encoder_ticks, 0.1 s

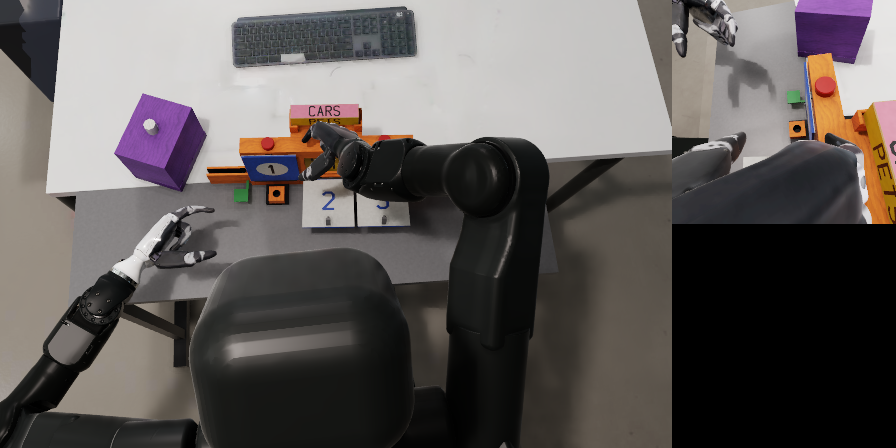R joints -116 -29 129 -5 112 11 -31, 477 30 212, -6 70 -72, 99 -5 -13, 67, tips -22 76 170, -24 156 176, -27 102 120, -46 104 116, -64 103 111. L joints -13 58 -29 -19 -39 3 -2, 358 199 167, 8 -99 -14, 100 8 0, 70, tips -7 76 167, -7 159 176, 7 100 122, 26 105 118, 44 108 116. Camera 55 -34 1146, 31 1 -95, -2 -100 -2
729,1720,3521,1986,3327,2173,1700,67,-22,76,170,-24,156,176,-27,102,120,-46,104,116,-64,103,111,1904,2711,1724,1835,1605,2081,2020,70,-7,76,167,-7,159,176,7,100,122,26,105,118,44,108,116

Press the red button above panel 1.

715,1790,3508,2031,3386,2181,1684,73,-22,77,170,-24,156,176,-27,102,120,-46,104,116,-64,103,111,1904,2711,1724,1835,1605,2081,2020,75,-7,77,167,-7,158,176,7,100,122,26,105,118,44,108,116
